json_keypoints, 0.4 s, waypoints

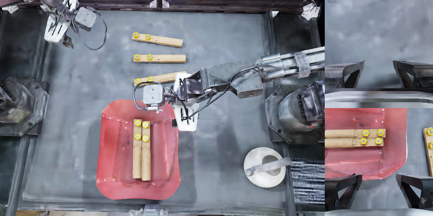R -45 -57 151, -3 29 -96, 100 3 -3, 57. L 197 266 137, -2 -11 -99, -98 22 -1, 48. Camera -246 -27 831, 30 1 -95, 3 -100 0
{"right": {"points": [-41.0, -91.6, 265.8, -83.4, -58.0, 152.1, -6.8, -55.4, 150.1]}, "left": {"points": [198.7, 278.3, 256.5, 163.7, 273.0, 136.9, 230.2, 258.3, 137.4]}}

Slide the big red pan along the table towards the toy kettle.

{"right": {"points": [-127.9, -17.2, 225.9, -167.2, -18.3, 106.1, -89.8, -17.3, 105.7]}, "left": {"points": [198.6, 277.9, 252.8, 162.4, 273.6, 133.5, 228.9, 258.5, 133.4]}}
